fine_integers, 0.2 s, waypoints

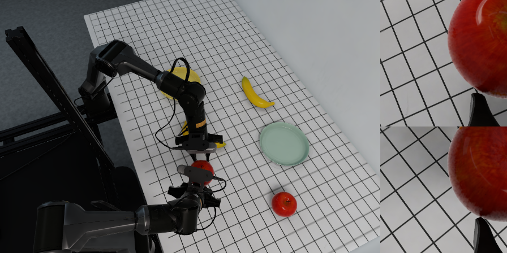R 208 -219 142, 32 47 -82, 80 -60 -3, 35. L 260 -133 139, -6 -45 -89, -90 41 -15, 34. Camera 100 -429 918, 19 46 -86, 92 -38 0
20761,-21901,14233,-24624,-12144,-7480,3477,26005,-13307,13864,14655,-23743,5208,3438

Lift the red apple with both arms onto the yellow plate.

20918,-21737,14326,-24544,-12095,-7669,3374,25528,-13879,14220,14479,-23621,5412,3367
